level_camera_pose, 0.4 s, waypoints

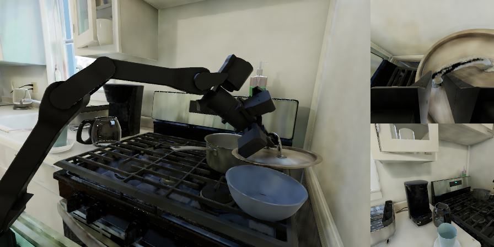R 219 128 441, 82 57 8, -19 41 -89, 13. Camera 319, 1 21 98, 100 -4 0
R555532360582557508481541411013

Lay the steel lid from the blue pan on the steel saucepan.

R547531399577554535503551414000
